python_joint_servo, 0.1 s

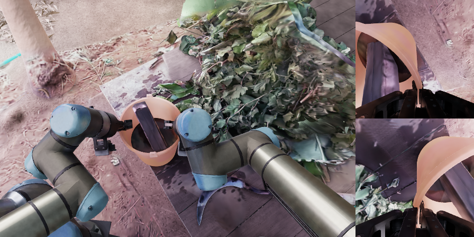R joints 116 -95 129 -150 -96 23, 392 8 174, 42 11 -90, -7 99 8, 4. L joints 49 -121 145 -140 -83 -48, 368 209 175, 40 -17 -90, -11 97 -23, 4. Camera 12 14 949, 47 1 -88, 8 -100 3
right.servo_j([2.027, -1.654, 2.254, -2.617, -1.670, 0.395])
right.gripper.move(0.004)
left.servo_j([0.857, -2.106, 2.533, -2.437, -1.443, -0.830])
left.gripper.move(0.004)

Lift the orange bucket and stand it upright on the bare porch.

right.servo_j([1.968, -1.693, 2.290, -2.630, -1.633, 0.340])
right.gripper.move(0.000)
left.servo_j([0.788, -2.073, 2.515, -2.460, -1.416, -0.893])
left.gripper.move(0.000)
